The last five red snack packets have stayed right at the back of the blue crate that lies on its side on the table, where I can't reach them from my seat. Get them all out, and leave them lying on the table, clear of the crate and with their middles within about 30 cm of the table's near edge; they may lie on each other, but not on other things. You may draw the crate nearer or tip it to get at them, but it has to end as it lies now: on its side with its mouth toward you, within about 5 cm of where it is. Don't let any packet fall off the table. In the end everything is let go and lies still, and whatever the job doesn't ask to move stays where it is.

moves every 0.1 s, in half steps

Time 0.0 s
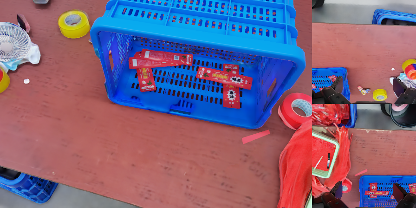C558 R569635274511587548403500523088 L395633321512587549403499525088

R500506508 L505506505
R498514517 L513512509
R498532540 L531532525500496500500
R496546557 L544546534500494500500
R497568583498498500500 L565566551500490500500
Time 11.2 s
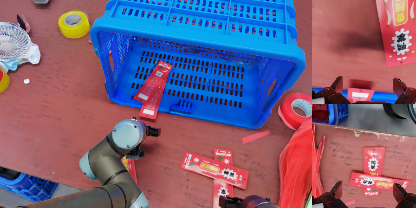C558 R563706298506591541401500515088 L488728371507586550401500514087

R503488497 L530492608500522500500
R502494500 L525496589500518500500
L517498558500512500500
L510498539498508500500
L504500515
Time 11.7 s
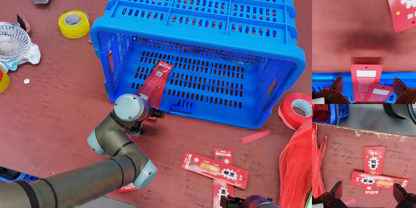C558 R563704298506591541401500515088 L493727387513587548403500525087

L501500506
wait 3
L504506507
L506512517
L510524532
L511532543500502500500
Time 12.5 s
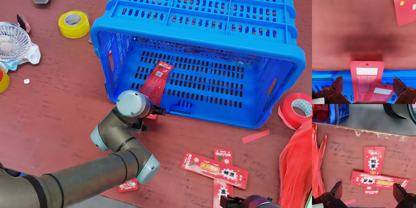C558 R563704298506591542401500515088 L494729390513587548403500525087

L511536534
L508532523
L502528510
L501524506
L500514502
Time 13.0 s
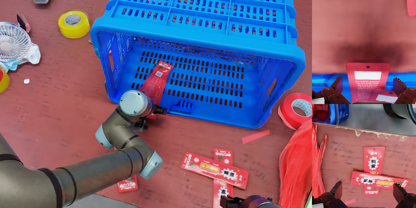C558 R563704298506591542401500515088 L496736395513587548403500526087

L500506502
L500500500500500500460
L500500500500500500460
L500500500500500500460
L500500500500500500465
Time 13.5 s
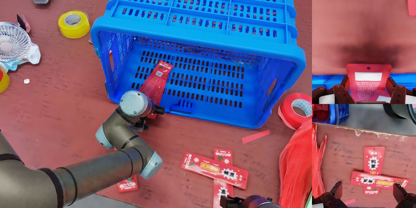C558 R563704298506591542401500515088 L495736395513587548403500526066

L499496496500500500470
L500496500500500500471
L500496498500500500471
hold
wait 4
L500490494
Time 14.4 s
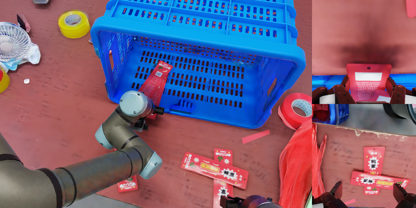C558 R563704298506591542401500515088 L495736395513587548403500526065

L499484488
L499486465
L501492448
L506496420
L508498403
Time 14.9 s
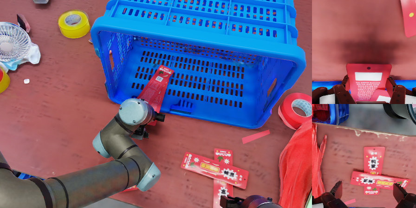C558 R563704298506591542401500515088 L496734387513587548403500526065

L510500386
L509500384
L511500382
L510500380
L510500380
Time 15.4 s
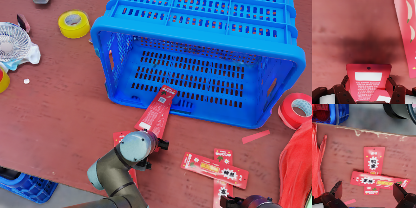C558 R563704298506591542401500515088 L498734357513587548403500526065

L510500380
L511500382
L511500382
L509498382
L509500382
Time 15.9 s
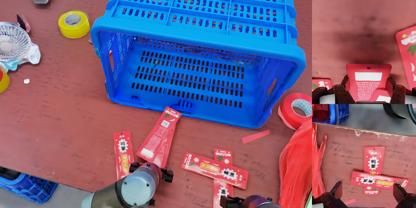C558 R563704298506591542401500515088 L501733330513587548403500526065

L507504399
L507510416
L503524446
L502534460
L499536482
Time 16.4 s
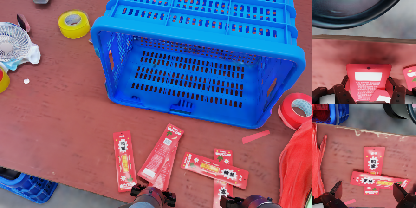C558 R563704298506591542401500515088 L502737314513587548403500526065

L499532488
L497518497
L500510498
hold
hold
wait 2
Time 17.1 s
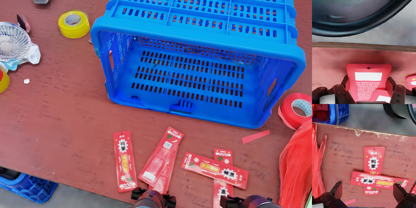C558 R563704298506591542401500515088 L502740313513587548403500526065

L498502500500500500523
L498502500500500500523
L498492500500500500523
L498484499500500500515
L498458499
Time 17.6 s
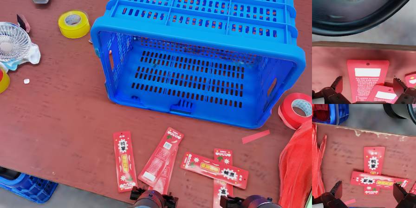C558 R563704298506591542401500515088 L502739313513587548403500526087

L497440497
L485412491
L478396485
L468386481
L466390480
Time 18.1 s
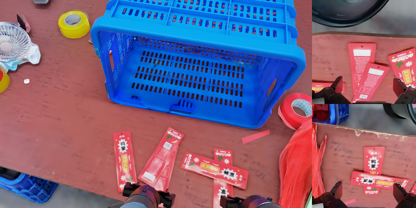C558 R563704298506591542401500515088 L498718311513587548403500526087

L469406483
L474422486
L485448491
L490464492
L497484497
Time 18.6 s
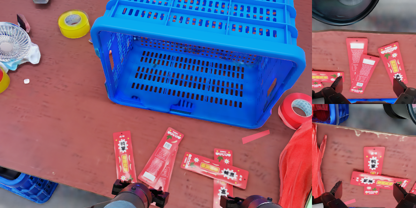C558 R563704298506591542401500515088 L493704308513587548403500526087

L498492499
hold
hold
hold
hold
